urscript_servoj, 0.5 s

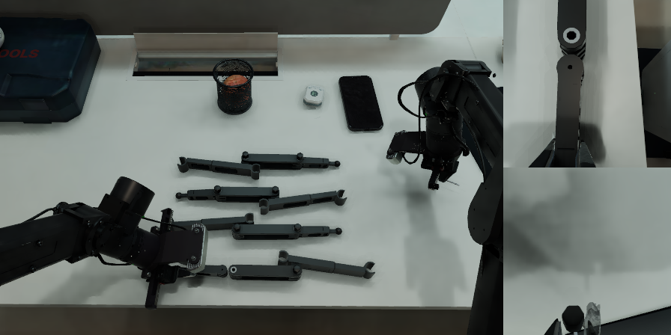R joints 0 134 117 -81 19 -63, 422 -366 45, -16 -34 -93, 90 -43 0, 12. L joints -22 86 38 -25 33 65, 215 119 26, 0 -59 -81, -100 0 1, 14. Camera 11 -12 724, 52 4 -85, 6 -100 -1
servoj([0.0033, 2.3361, 2.0370, -1.4076, 0.3338, -1.1022]) # right
rq_move(219) # right
servoj([-0.3763, 1.5034, 0.6561, -0.4302, 0.5838, 1.1275]) # left
rq_move(215) # left

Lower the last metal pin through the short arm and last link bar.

rq_move(255) # right
servoj([-0.3729, 1.4769, 0.6185, -0.3920, 0.5826, 1.0995]) # left
rq_move(255) # left
